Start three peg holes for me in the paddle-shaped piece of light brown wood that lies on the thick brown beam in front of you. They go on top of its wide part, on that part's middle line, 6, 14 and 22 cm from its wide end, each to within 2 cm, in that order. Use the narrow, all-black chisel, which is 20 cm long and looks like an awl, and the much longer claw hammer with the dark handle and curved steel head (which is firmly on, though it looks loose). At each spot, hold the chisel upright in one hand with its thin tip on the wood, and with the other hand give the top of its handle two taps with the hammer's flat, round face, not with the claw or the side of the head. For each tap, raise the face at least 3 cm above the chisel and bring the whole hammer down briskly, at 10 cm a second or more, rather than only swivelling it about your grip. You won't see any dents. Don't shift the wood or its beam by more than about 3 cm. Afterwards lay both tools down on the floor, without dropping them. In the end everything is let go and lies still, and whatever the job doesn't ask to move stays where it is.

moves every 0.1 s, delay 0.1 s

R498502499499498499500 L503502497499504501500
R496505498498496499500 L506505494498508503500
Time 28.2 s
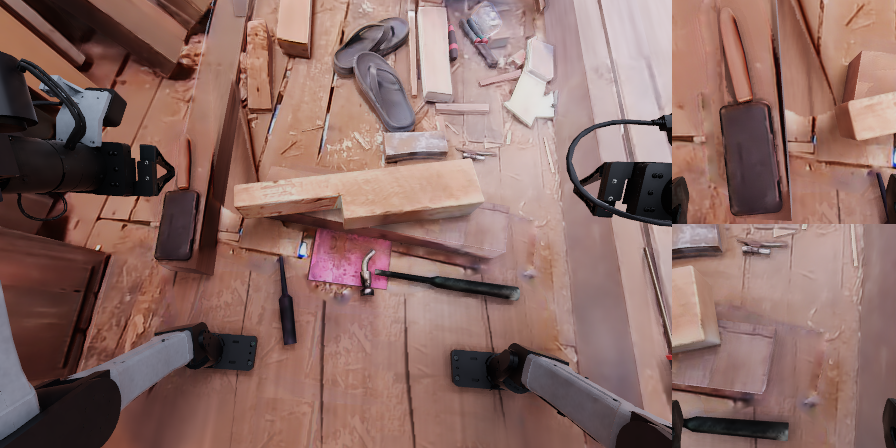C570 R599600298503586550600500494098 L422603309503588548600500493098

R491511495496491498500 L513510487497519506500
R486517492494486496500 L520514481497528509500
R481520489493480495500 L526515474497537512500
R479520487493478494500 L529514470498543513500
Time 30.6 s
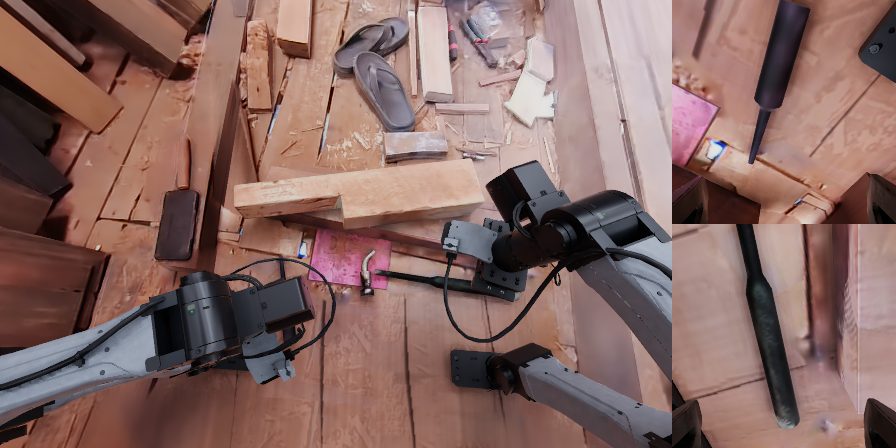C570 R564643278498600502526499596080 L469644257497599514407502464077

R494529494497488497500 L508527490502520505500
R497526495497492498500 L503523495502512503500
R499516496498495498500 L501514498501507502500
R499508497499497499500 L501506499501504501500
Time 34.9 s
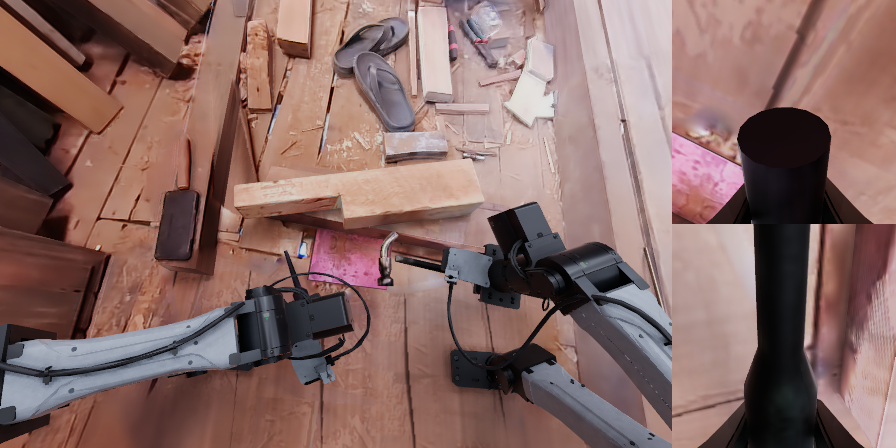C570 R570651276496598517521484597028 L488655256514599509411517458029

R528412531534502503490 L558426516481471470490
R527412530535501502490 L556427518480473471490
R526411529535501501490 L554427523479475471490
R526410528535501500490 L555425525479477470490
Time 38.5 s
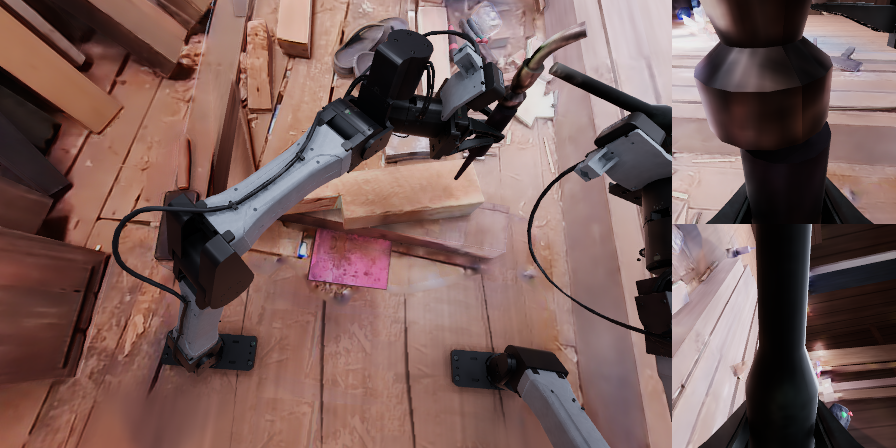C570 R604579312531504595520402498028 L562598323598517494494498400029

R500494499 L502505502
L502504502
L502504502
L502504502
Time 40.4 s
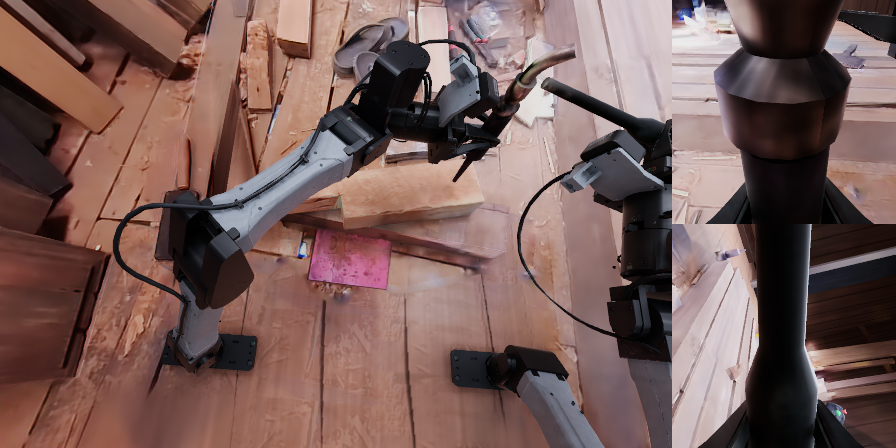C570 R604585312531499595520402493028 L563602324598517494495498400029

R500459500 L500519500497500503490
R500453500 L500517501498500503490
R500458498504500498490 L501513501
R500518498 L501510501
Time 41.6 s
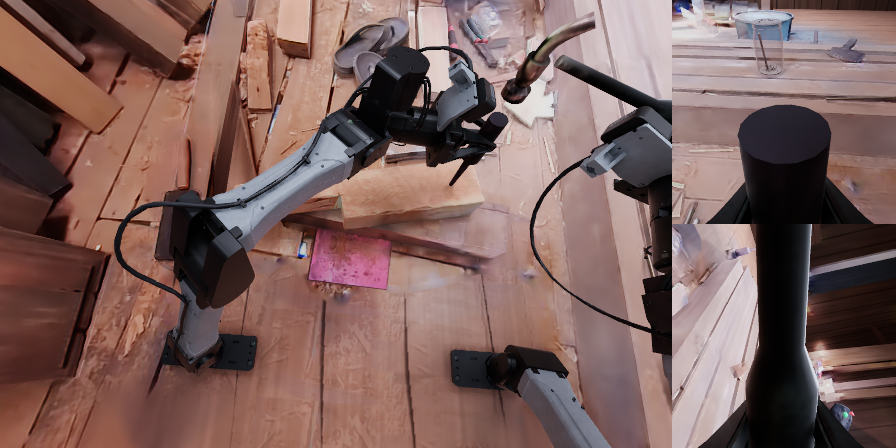C570 R604571312531502595521402495028 L562604323598521494494495400029

R500480501 L500449499503500496490
R498497503 L497446498505500494490
R496504503 L493444496506500492490
R483507500 L479453494506500492490
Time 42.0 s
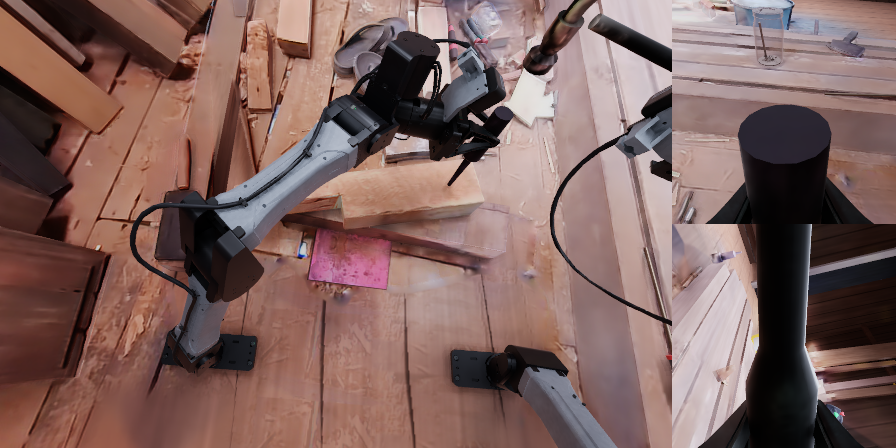C570 R604566312531502595521402495028 L563601324597523493495493400029

R470508497 L466461493505500493490
R460513495 L450466490505501493490
R460519491499503499490 L442460486506501492490
R473529491498507499490 L450466485506502493490
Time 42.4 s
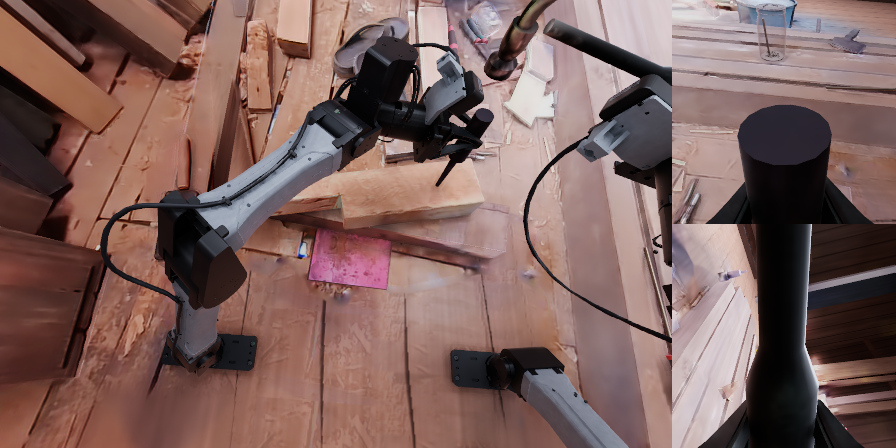C570 R590565312525500597521402495028 L555605325597523495496492400029

R486538494496509498490 L462471485506502493490
R499539497495510498490 L478472485505503493490
R504535498495508497490 L486473487504503495490
R505525497496505497490 L490473490503502496490
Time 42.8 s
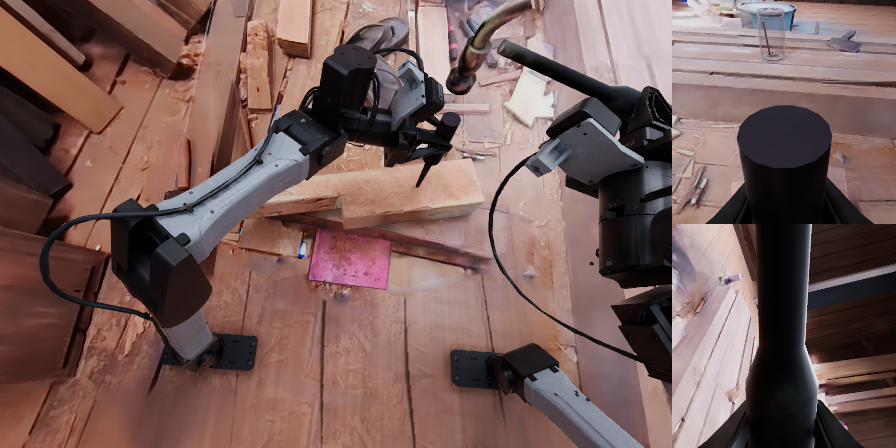C570 R583571311529499596521402493028 L545604323598521495496495400029

R503519497496503497490 L491472491503502496490
R501516498496501498490 L491472491502501496490
R499516499496501497490 L491472492502501496490
R498517500496500497490 L491473492502501496490
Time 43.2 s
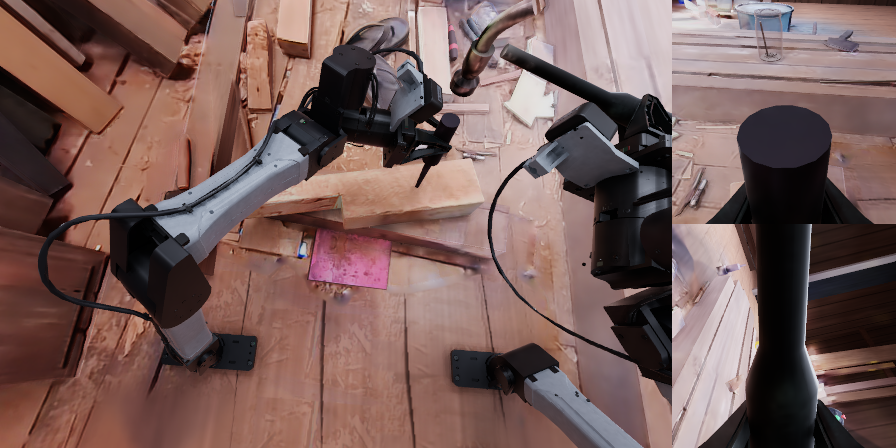C570 R585571310531499595521402492028 L544604323598521494495496400029

R498517500496500497490 L493473493502501496490
R499514501496500498490 L495474493503501496490
R499509501498500498490 L497478493502501496490
R499505500 L499485496501501497490
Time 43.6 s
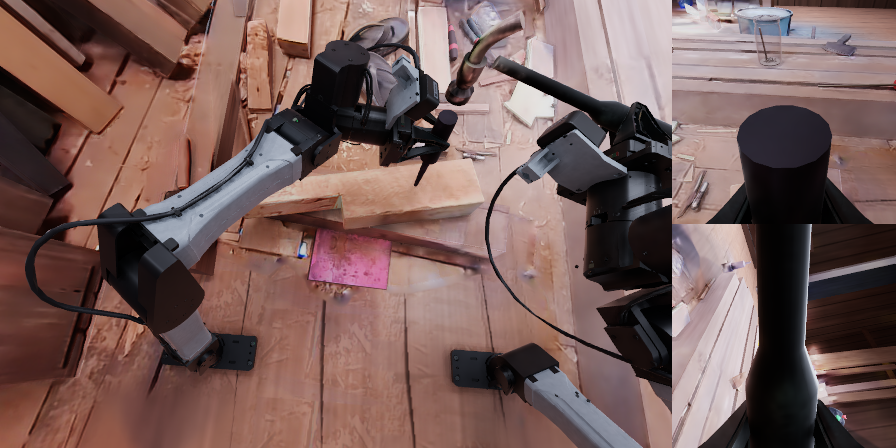C570 R584575310531501595519402495028 L543600322598519494495497400029

R499503500 L500493499
L502498501
R501498499 L502499502
R501498499 L502499502
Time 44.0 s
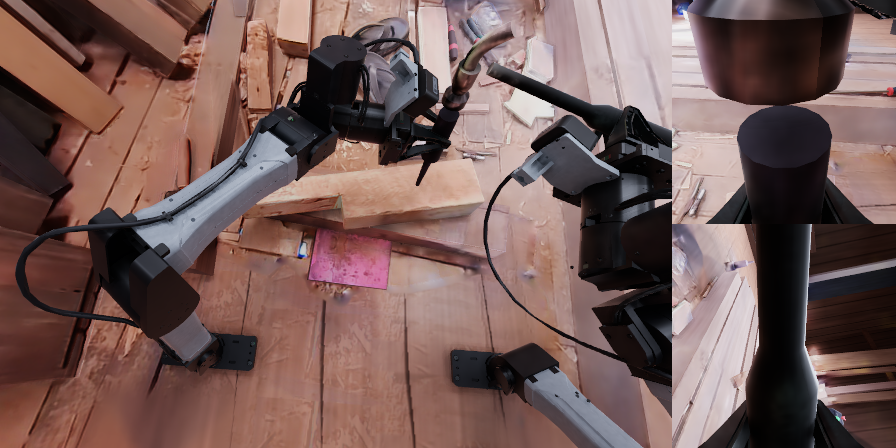C570 R584576310531502595518402496028 L542598321598518494494497400029

L502500502
L501500502
L501500502
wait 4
L501501501
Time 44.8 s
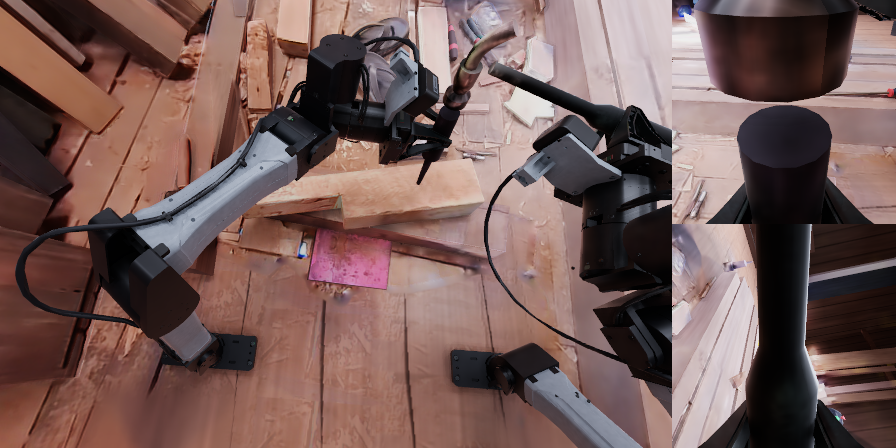C570 R584576310531501595518402495028 L542597321598517494494497400029

L501502501
L501503501
L501503501
R498496502 L499510503
R496492503 L496517504
R497492503 L496525504
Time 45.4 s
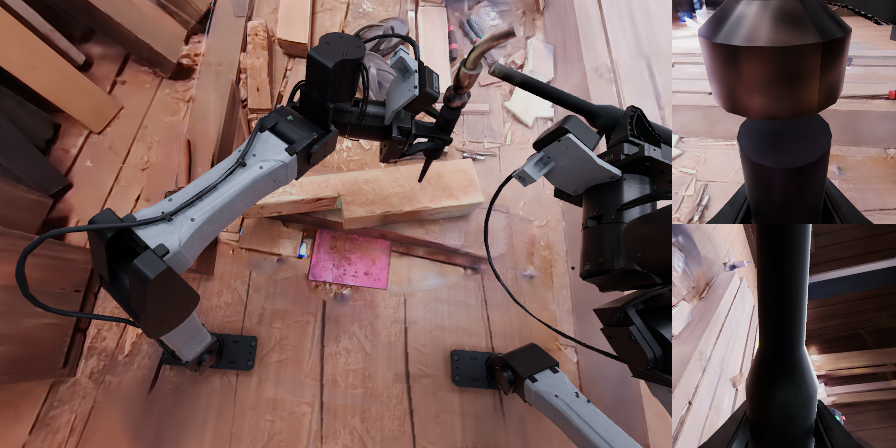C570 R584576310531502595518402496028 L542595321599514494494501400029

R496491503 L496535502497500504490
R498489501 L498537500495500505490
R498488500 L499533499495500505490
R498488500 L499531500495500505490
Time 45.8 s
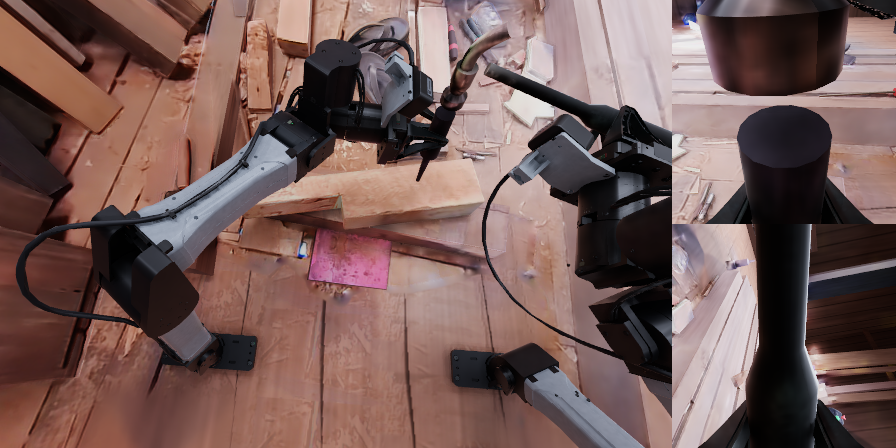C570 R584577310531502595518402497028 L542599322599515495495500400029

R498488500 L499531501495500505490
R498526499 L499529500495500505490
R499566499 L499527500496500505490
R500564499496500499490 L499525500496500504490
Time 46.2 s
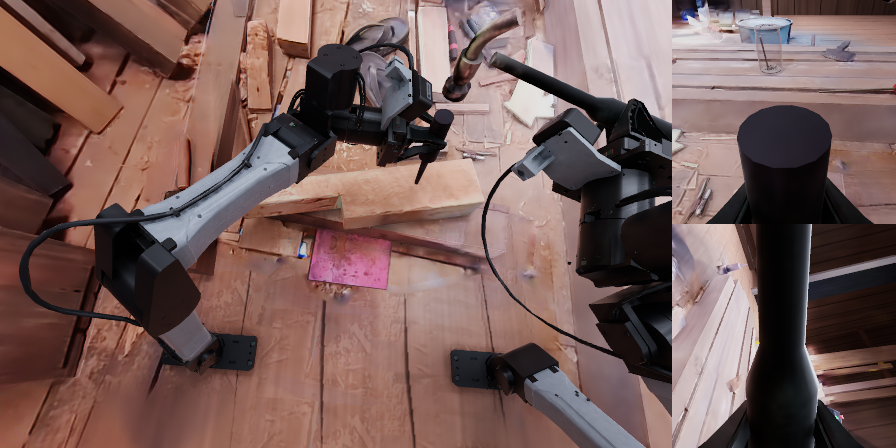C570 R583577310531494595521403487028 L542601322599516495495499400029

R499543503490500497490 L499524499496500504490
R498489503495499499490 L498524500496500504490
R498459502497499499490 L498519499497500503490
R499454501 L499514499
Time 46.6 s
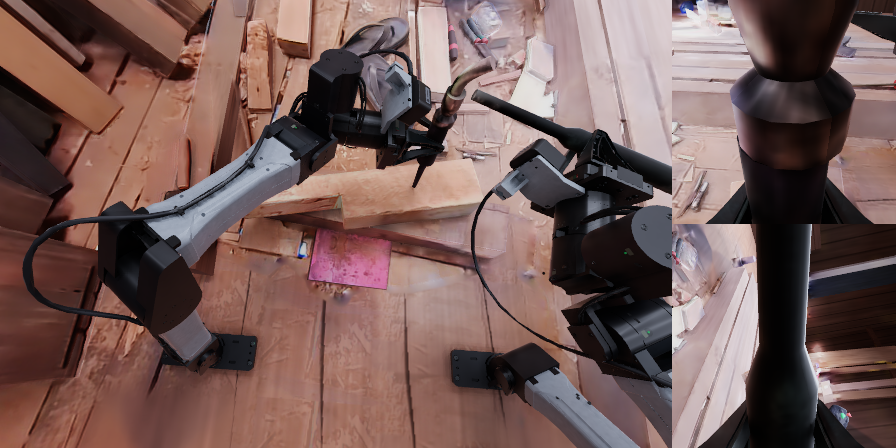C570 R584586310532504595518402498029 L542604323598517494495497400029

R499459499505499501490 L499511499
R499518499 L499511499
R498572502 L499511500498499502490
R498570503494499497490 L499511500498499503490
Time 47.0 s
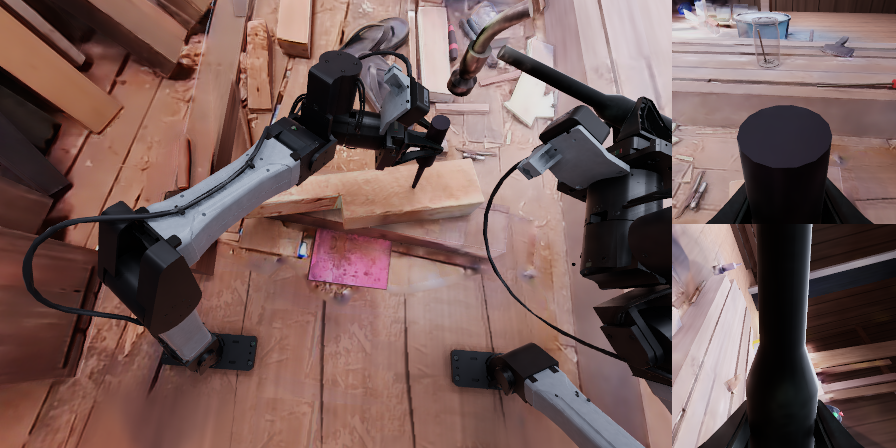C570 R584577309532494595522403487029 L541604322598517494494497400029

R497545504490499496490 L500510500498499503490
R498487502496499498490 L500510501498499502490
R499454500 L500508501
R498442501 L500489500499499501490
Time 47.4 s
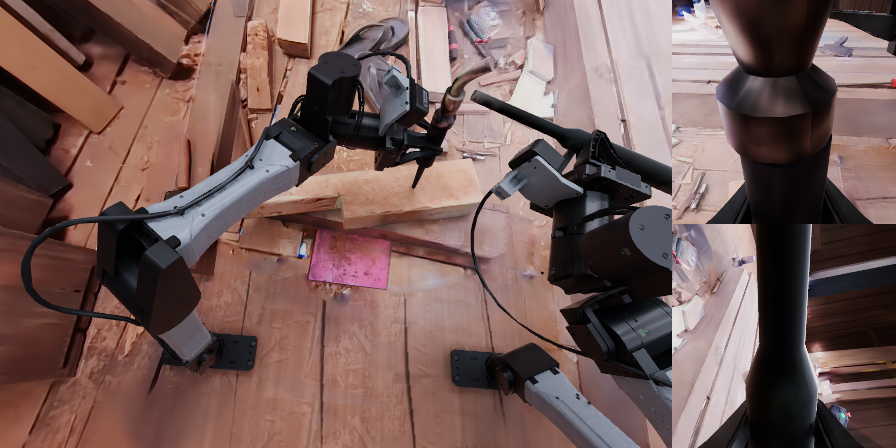C570 R584584310532505595517401499029 L541604322598516493494498400029

R499441499504499502490 L500468500500500500490
R499460499 L501458500
R498478502 L502450500503500496490
R495494503 L500448501506501493490
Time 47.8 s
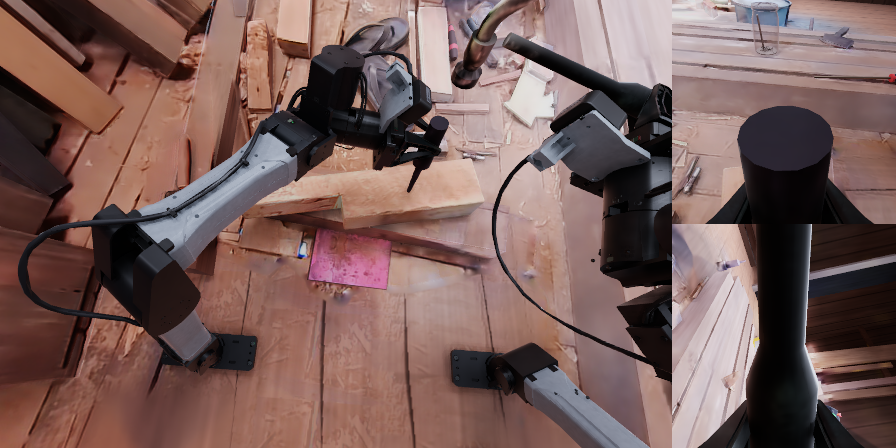C570 R584567310532501595519402494029 L540604322597523494495491400029

R492501503 L498448500507501492490
R480506500 L485457498507501492490
R470507498 L471462496507501492490
R462512496 L457468493507502492490
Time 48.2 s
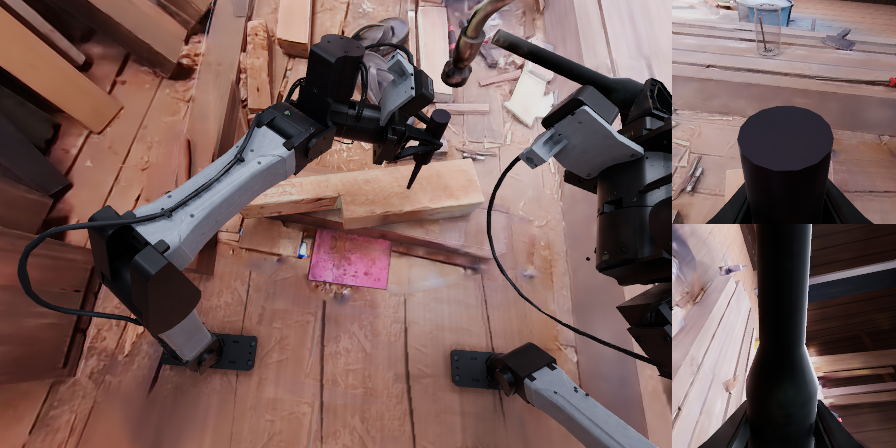C570 R577566310528501596519402495029 L538603323597524495498489401029

R460518496499503500490 L449466487509503491490
R471527497497505499490 L457466484510504491490
R481537499496507497490 L468471485510505491490
R493539501495507496490 L483473487509506492490
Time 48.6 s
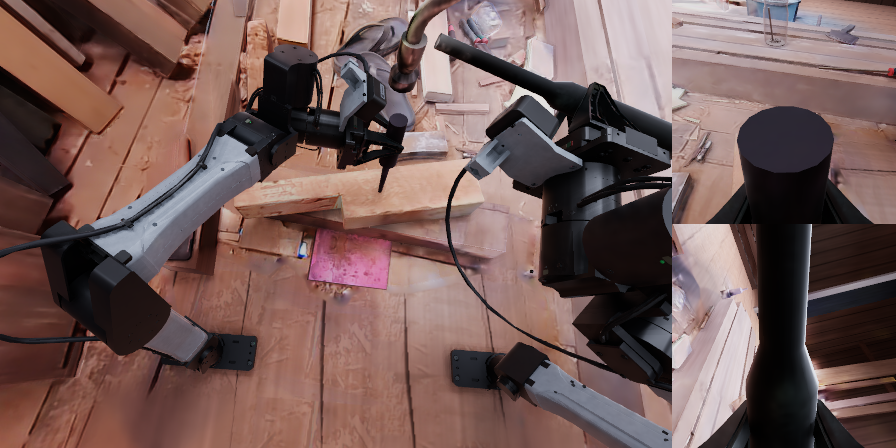C570 R564567308527498596522403492029 L524605322597522497499490400029

R497535501495505495490 L491474489508505493490
R500527502495503496490 L495474492507504494490
R499521502496502496490 L496474493506503495490
R498519502496501496490 L496474494506502495490
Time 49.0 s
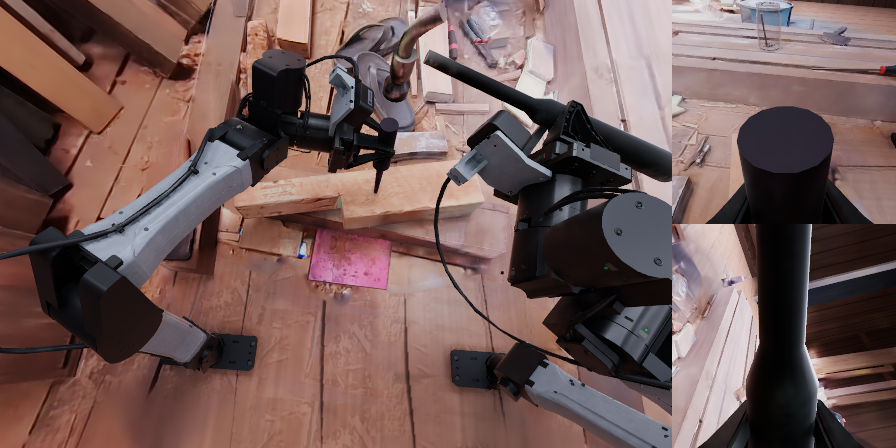C570 R564571308531499595521403492029 L522604321598521495497492400029

R497519502496500496490 L496473494506502495490
R497519502496499496490 L496474494506502495490
R496519503496499496490 L497474494505502495490
R497515502497499497490 L498476494505502495490
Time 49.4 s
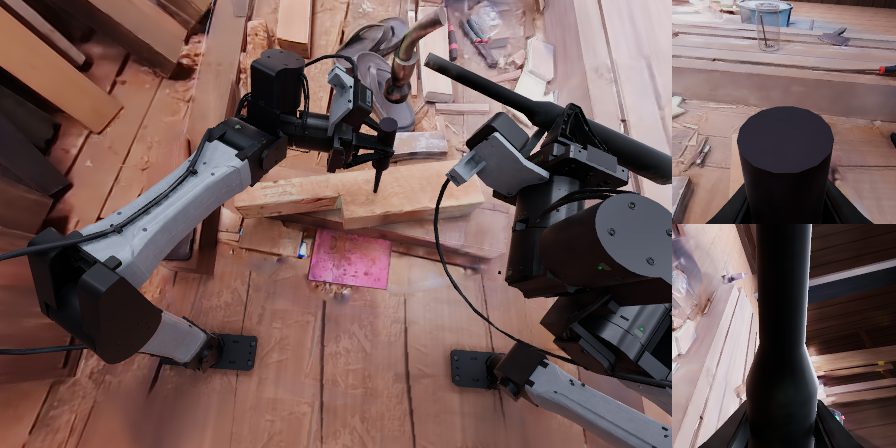C570 R564574308532500595519402494029 L522603321598520495496493400029

R498508501 L499480496504502496490
R499503500 L500488498502501498490
L501493501
L501494502
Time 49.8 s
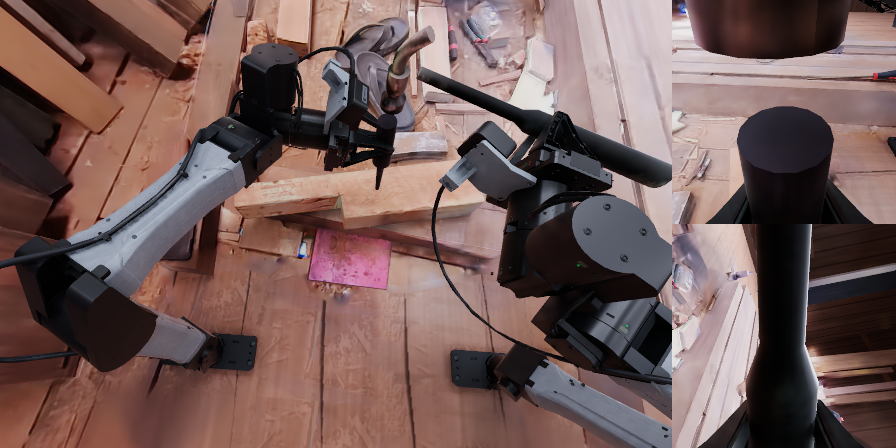C570 R563576308532501595518402495028 L521599319598518494494497400029

L501495502
L501496502
L501498502
L501499501
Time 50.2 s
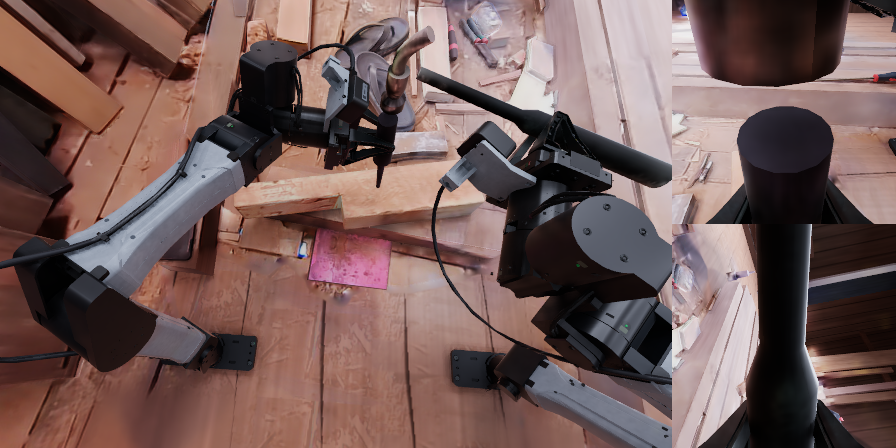C570 R563576308532501595518402495028 L521598319598517494494498400029

hold
hold
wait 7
R500496500 L500509501500500503490
R500492500 L500516501500500505490
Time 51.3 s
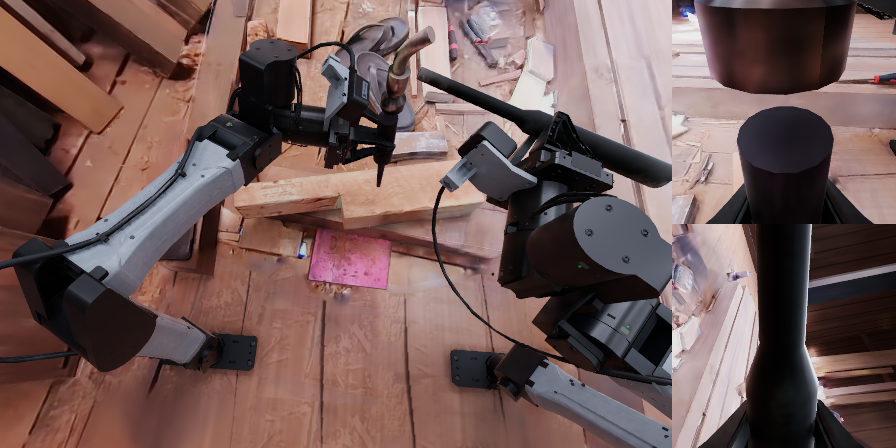C570 R563576308531501595518402495028 L521598319598517494495497400029

R500492500 L501520501501500504490
R500490500 L501521502503500502490
R500488500 L501523502501500502490
R500489500 L501528501498500504490
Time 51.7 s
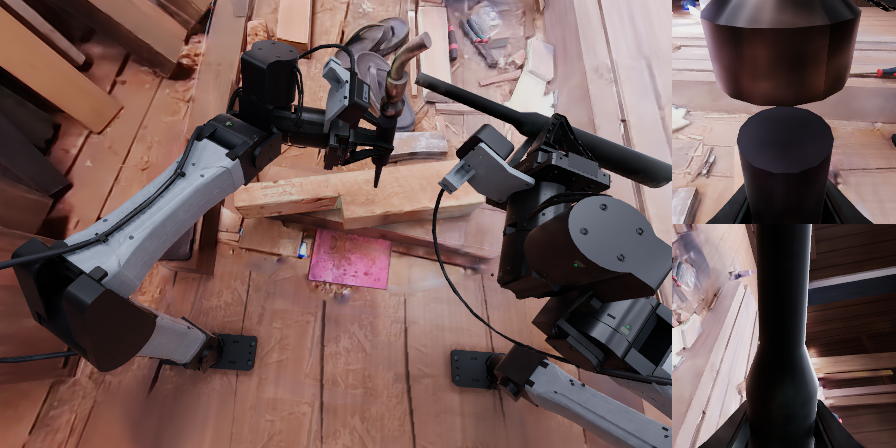C570 R563577308531502595516401497028 L521599320598519495495499400029

R500489500 L501531501496500505490
R500489500 L501531501495500505490
R500527500 L501531500495501504490
R499569501 L501530500495501504490
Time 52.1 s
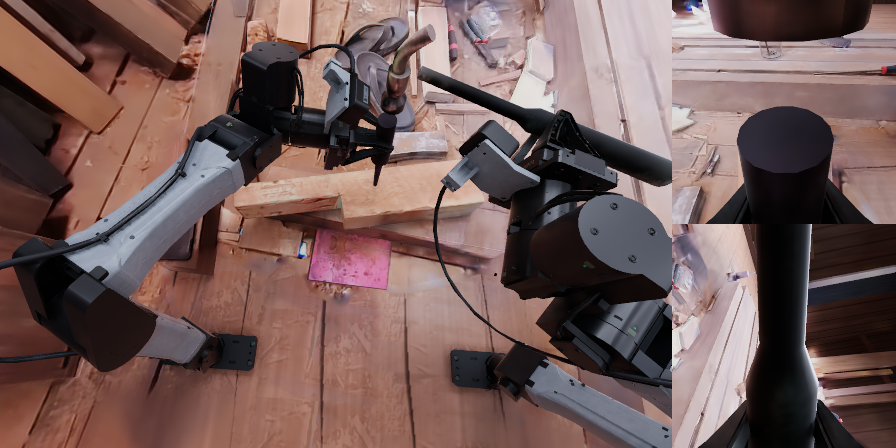C570 R563574308531499595521402492028 L521600320598520496496500400029

R500565501496501497490 L501529500495501504490
R499540502492501493490 L501528499496501504490
R500486501496500497490 L501526499496501503490
R500460500498500497490 L501521498497501502490
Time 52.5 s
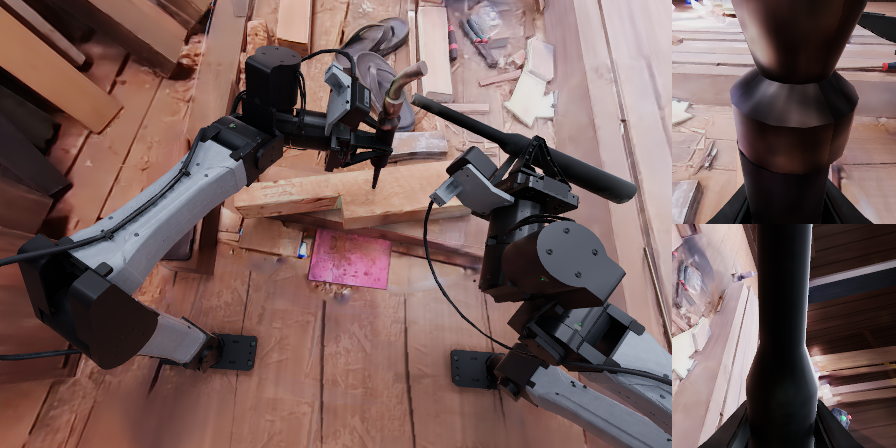C570 R563586308531502595518402496029 L521603320598522496497497400029

R500456501 L501516499497501502490
R500465500503500502490 L501512499
R500523500 L501511499
R498573502 L501511500
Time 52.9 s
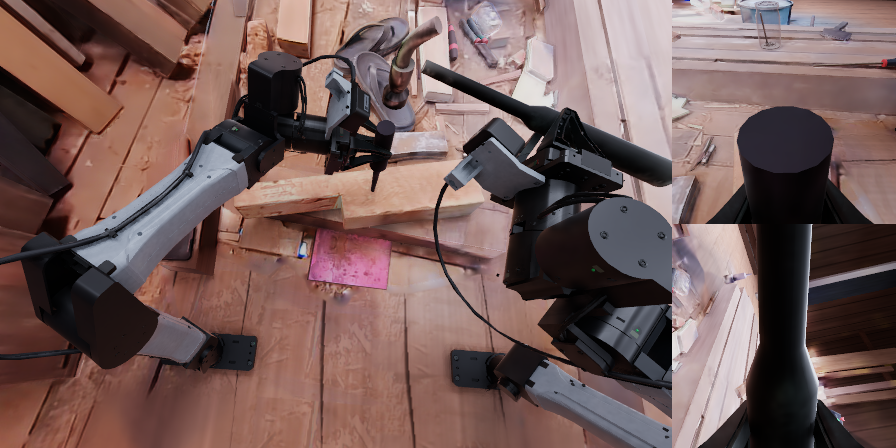C570 R564573307531499595521403492029 L521604320598522496496497400029

R498568502495501495490 L501511500
R499540502492501493490 L501511501
R501484500497500498490 L500510501498500502490
R502455499 L500510502498500502490
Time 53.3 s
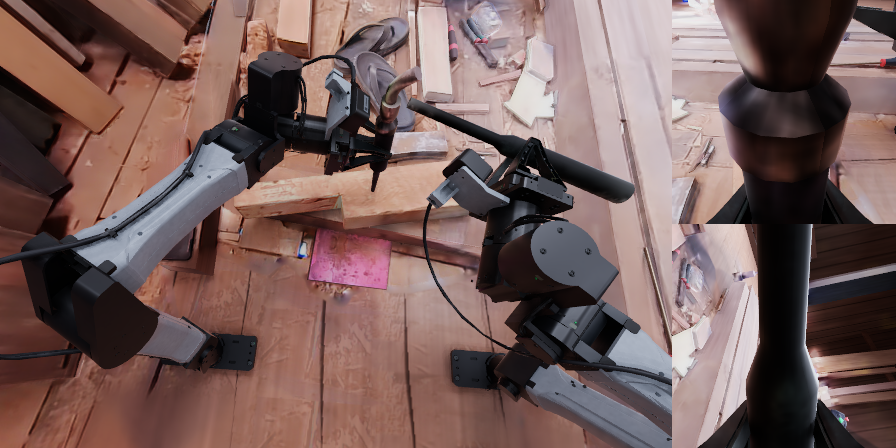C570 R563587308531501595518402495029 L521604320598521495495498400029

R501453500 L501502502498499502490
R500462501503501503490 L501495502497499502490
R502473502 L500476502
R502476504498500497490 L500459501
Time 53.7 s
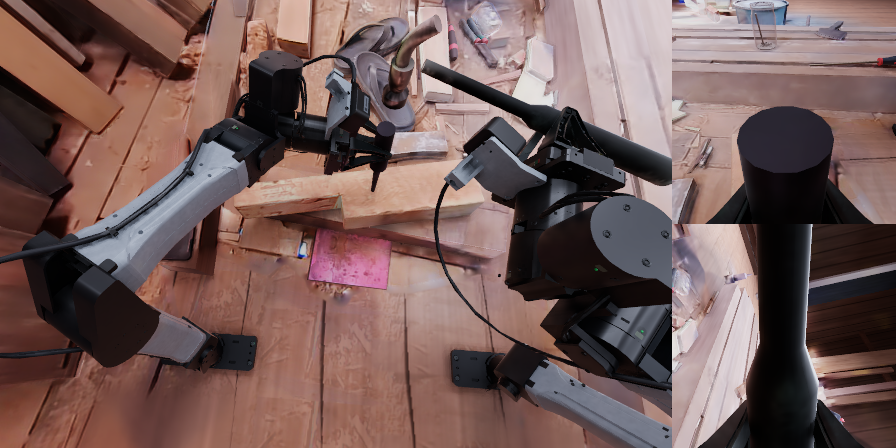C570 R563572307531501595518402495029 L521604320597523494494496400029

R513481505495499495490 L497448489503499503490
R524487506493498494490 L494438478509500503490
R537510505487497491490 L490438459518503506490
R542527502482494489490 L487441444525506507490
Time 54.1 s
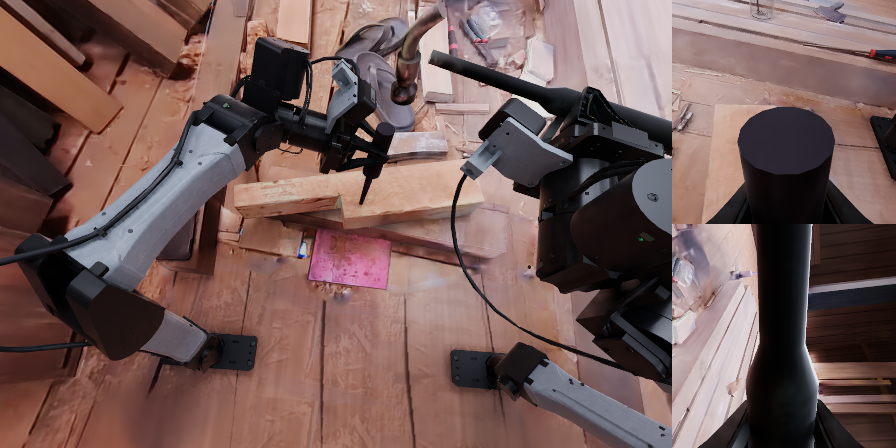C570 R570569309530509595509401506029 L519604315592538490498479402029

R537542493477491489490 L480451432532511510490
R528551487475489491490 L475458429536514511490
R514563481471488494490 L472474431539518512490
R506574478468489495490 L471490437539520513490
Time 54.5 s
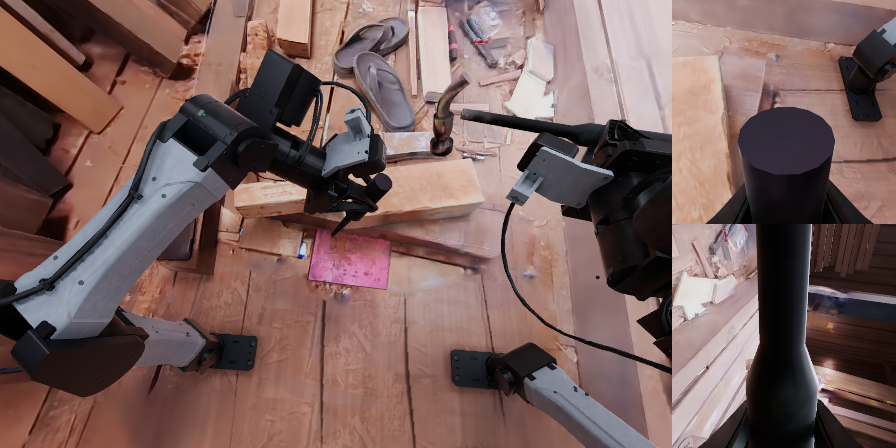C570 R583583304527533591497406535029 L513604291577561484486492401029

R499583475466491498490 L468512443536522516490
R497584472467494500490 L466528449533523518490
R496582468468498503490 L467538457533524519490
R495580465469502505490 L467540463532526518490
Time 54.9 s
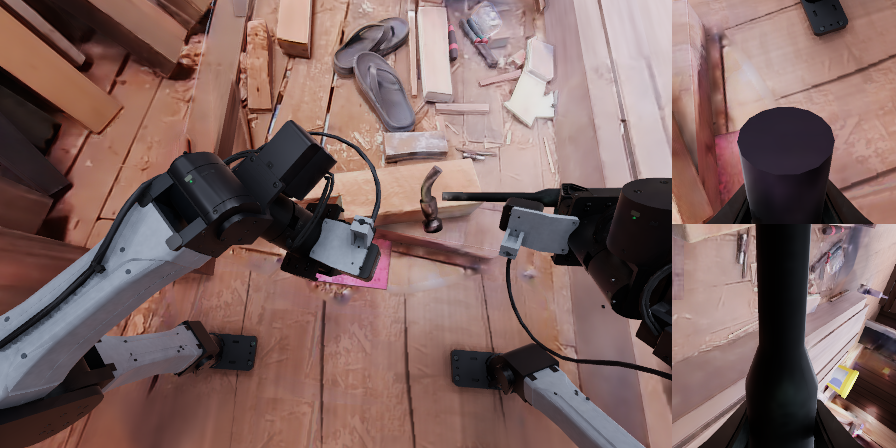C570 R582605295520562576488424564029 L504616272557580482462507408029

R495579465470505507490 L466542470531527517490
R494580465469506508490 L467542476530528516490
R494581466468508509490 L469543483529530515490
R494583466467508510490 L473542489529531513490
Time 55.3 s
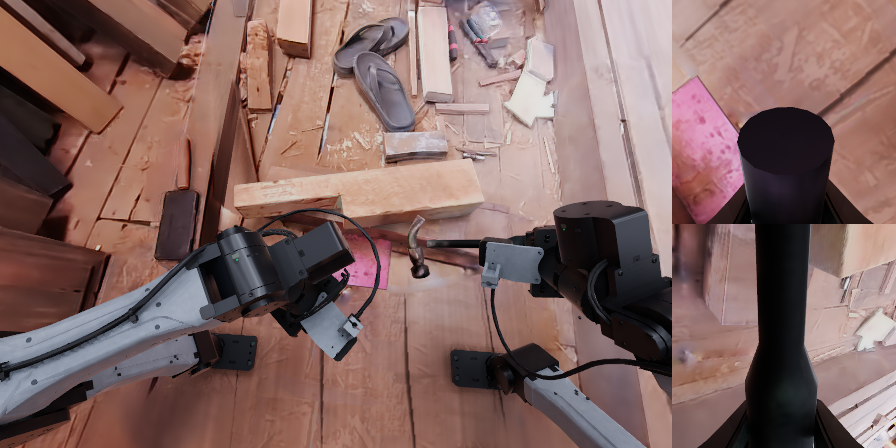C570 R580630283516586549494452587029 L491641256521597489427508432029

R497582468467510511490 L475541496528532512490
R501580468466511512490 L476539499527532512490
R503574473469511512490 L481535505524530510490
R503570474471510513490 L485533508522528509490
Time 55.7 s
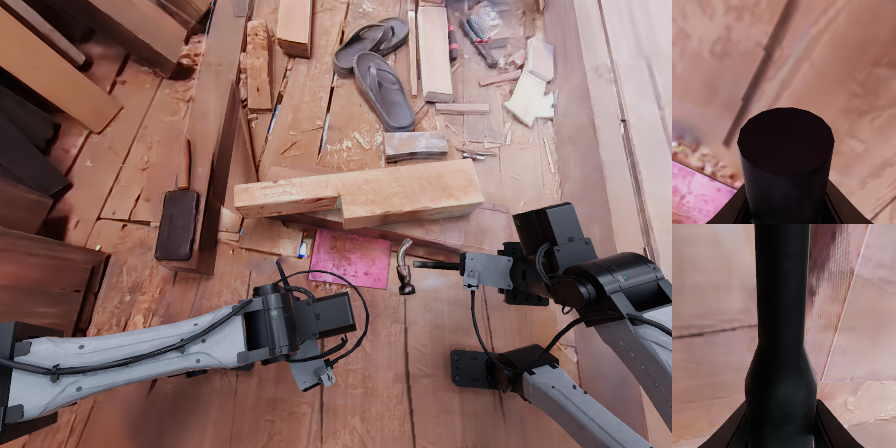C570 R580652277509598519507480598029 L479661251498600506407500464029

R502561475478506510490 L493528510517521505490
R500554474482503508490 L499523510513514502490
R499542474486500505490 L506512509509508497490
R500533475488500503490 L509504507506504495490
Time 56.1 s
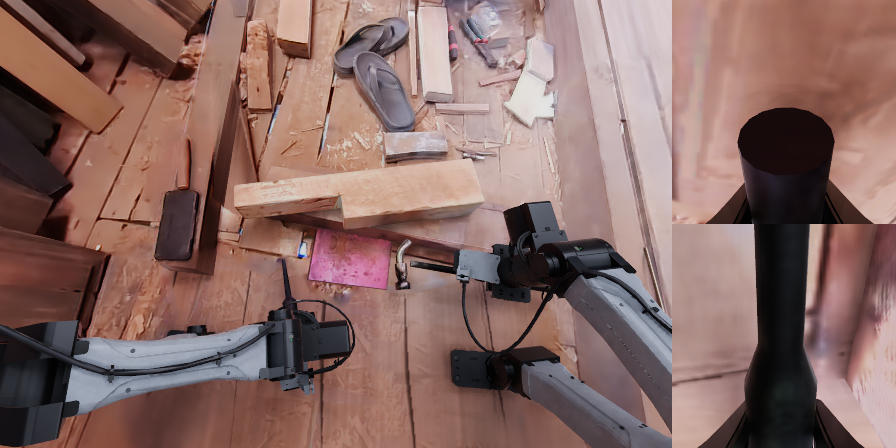C570 R580666277502600507514492599029 L474674252489598517402492481029

R501524475490500502490 L512496505505503493490
R501519476490500502490 L514492505504502493490
R502517476490500502490 L514490504503501493490
R502516477490500501490 L514489504503501493490
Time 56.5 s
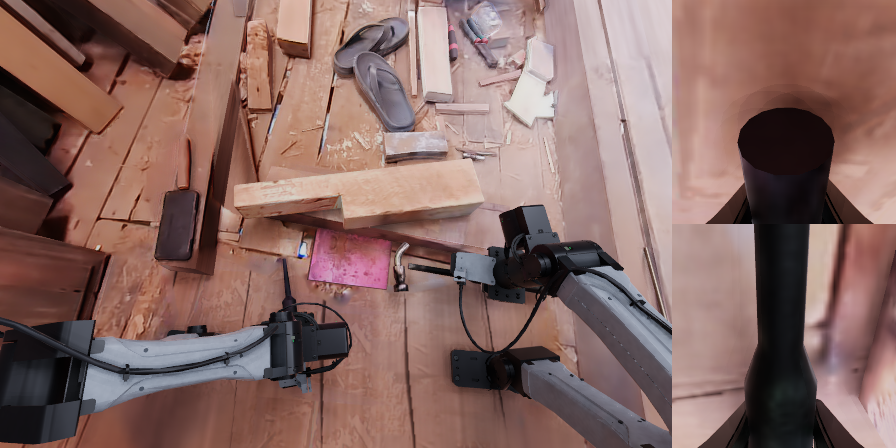C570 R580668276501600507514493599029 L473676252489598518402492482029

R502516477490500501490 L515489504503501493490
R501516477491500501490 L515489504503501493490
R501513480492500501490 L514489504503500493490
R500507487495500501490 L513489503502500493490
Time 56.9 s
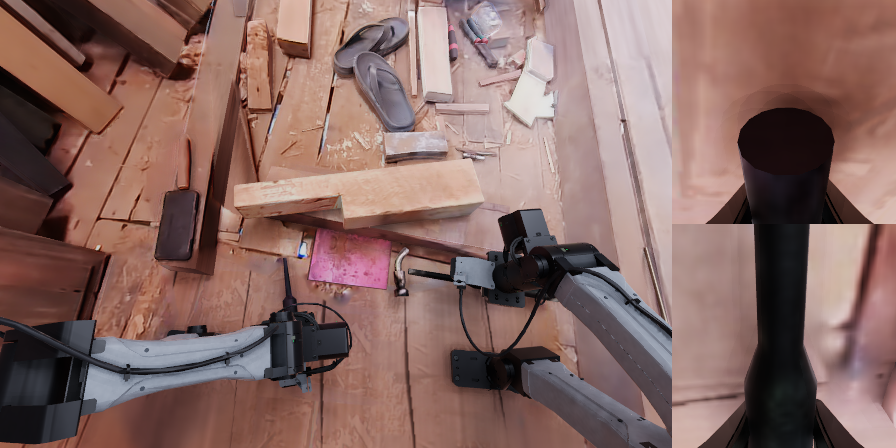C570 R580671273501600502514498599029 L474675253489598519402492483029

R500503494 L512490502502500494490
R500502496 L510493501501500495490
R500501497 L506496500
R500501498 L503498500
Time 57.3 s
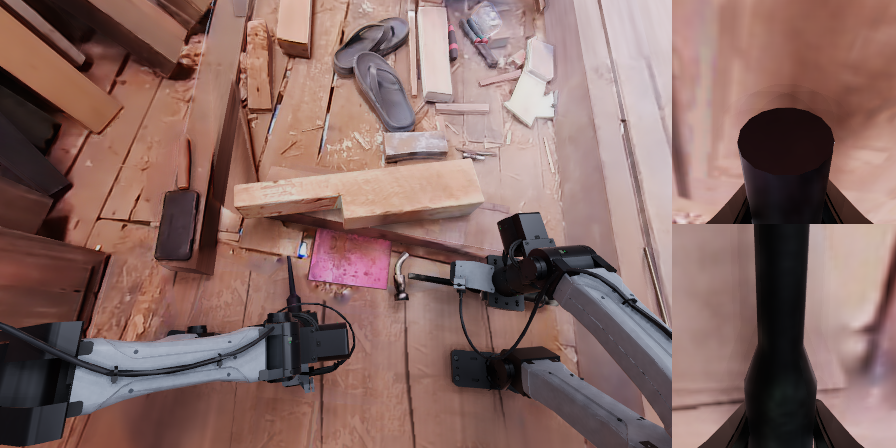C570 R580672271500600500514500599028 L476673254494598521401498483029

hold
hold
hold
hold
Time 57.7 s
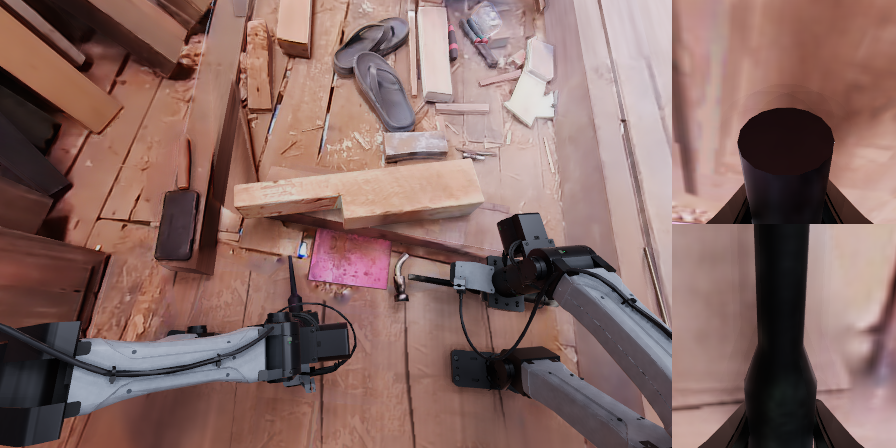C570 R580672271500600499514501599028 L477673254495598521401498483029

R500505500 L499506500
R500510500 L499511500
R500512499 L497514499
R500511501 L491517499500500504490
R500507502 L486518499499500506490
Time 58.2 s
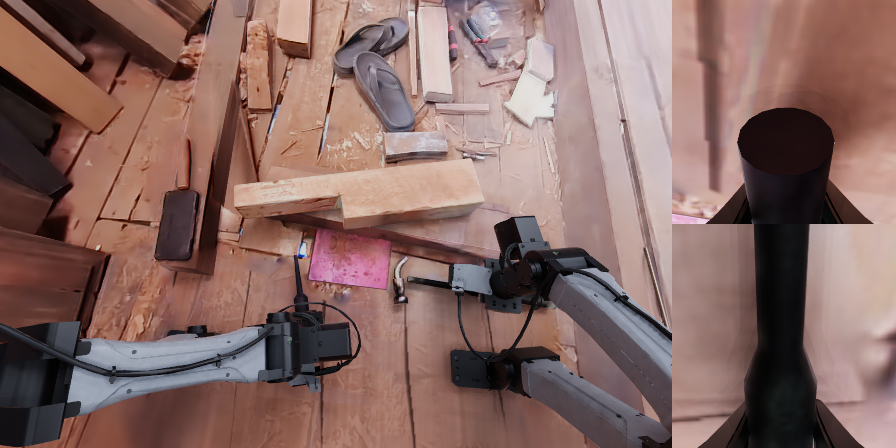C570 R580676270500600498514502599028 L481673254501598522401505484029

R500504502 L483518499499500507490
R500502502501500500540 L484515499499500507540
R500501502501500500540 L485513499499500507540
R500501502501500500533 L485513499499500507531
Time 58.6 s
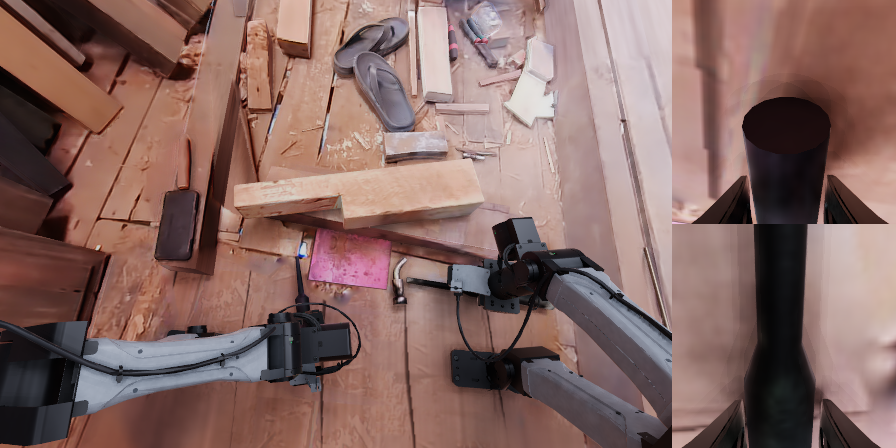C570 R580676270500600498514502599066 L481674254501598522401504484067

R501501501501500499505 L485513498499500507500
L485513498499500507500
L487511498499499506500
L491506499499500503500
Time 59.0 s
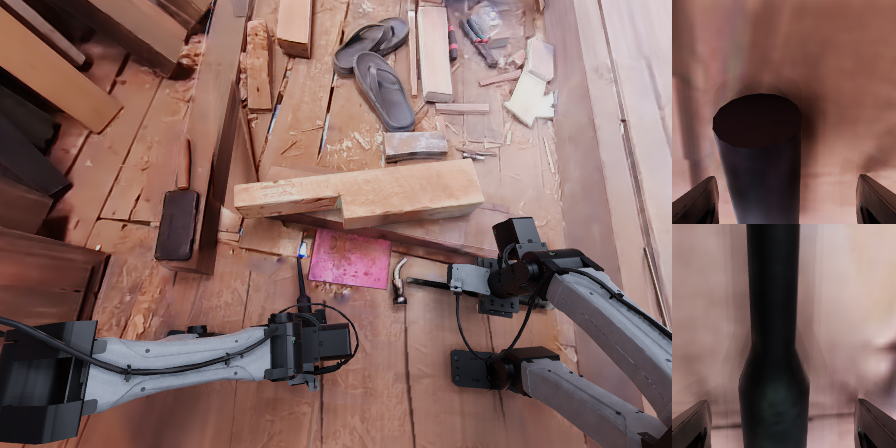C570 R580676271500600499514501599070 L479676254497598522401500484068

L495503499
R501491499 L498491499
R501481499 L500480500
R501460502 L503459500
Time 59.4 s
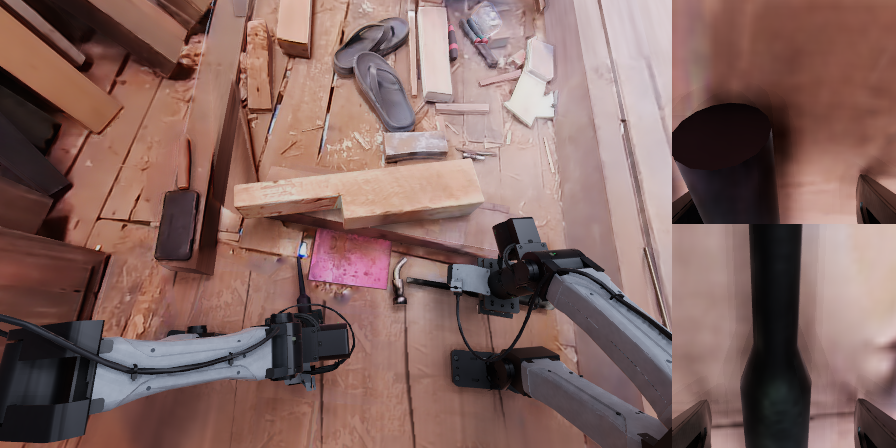C570 R580675268500600496514504599070 L475677254491597521401495484069

R500443511504501500500 L511441501500500495500
R500441516506501500500 L518438501501500492500
R500448515506500500500 L517445501501500492500
R500467511504500500500 L512465501500499494500
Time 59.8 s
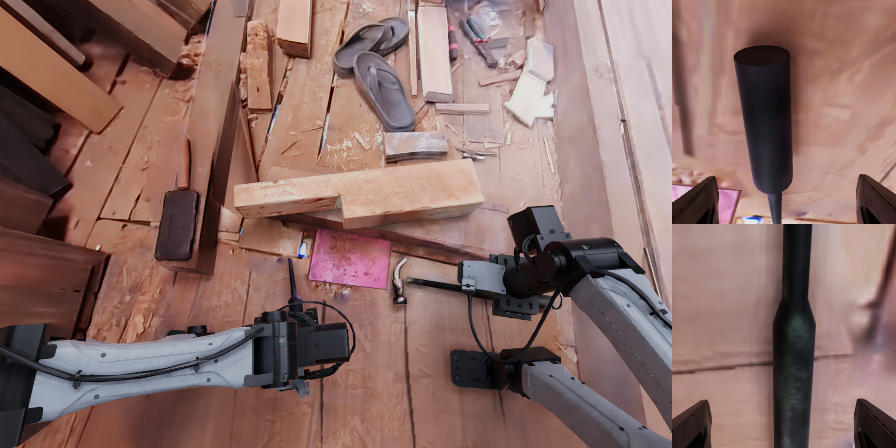C570 R580661269500600496514504599070 L475662254491597521402494484069

R500482509504500500500 L510479500500500494500
R500491506 L507488500500500496500
R500492505 L506489500500500496500
R500492505 L507489501500500496500
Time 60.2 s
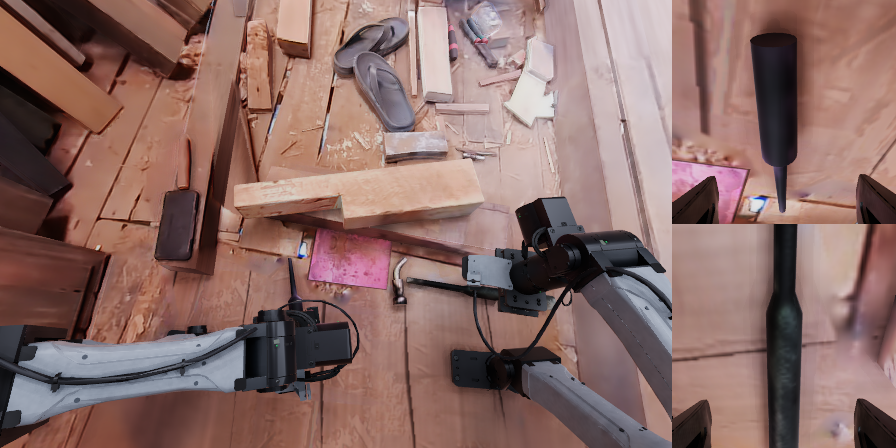C570 R580656270500600497514503599070 L476658254492597521401496484069

R500492505 L507489501500500496500
R500494504 L506491500500500496500
R500496502 L503494500
R501498501 L501497500
